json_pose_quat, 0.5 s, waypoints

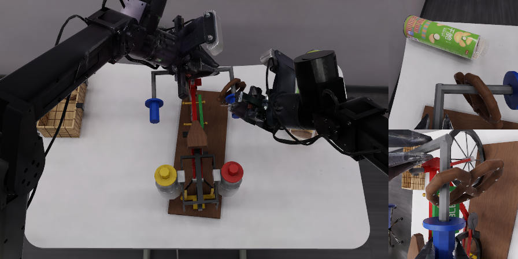R 352 -78 197, 36 67 -64, 5 -70 -71, 17. L 439 -36 200, 6 -79 -61, -100 -7 0, 12. Camera 2 0 866, 42 0 -91, 0 -100 0
{"right": {"position": [0.352, -0.078, 0.197], "rotation": [0.381, -0.905, 0.050, -0.180], "gripper": 0.017}, "left": {"position": [0.439, -0.036, 0.200], "rotation": [0.300, 0.655, -0.613, 0.324], "gripper": 0.012}}

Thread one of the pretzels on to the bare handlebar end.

{"right": {"position": [0.349, -0.077, 0.197], "rotation": [0.382, -0.906, 0.048, -0.179], "gripper": 0.000}, "left": {"position": [0.437, -0.037, 0.200], "rotation": [0.299, 0.656, -0.615, 0.320], "gripper": 0.028}}
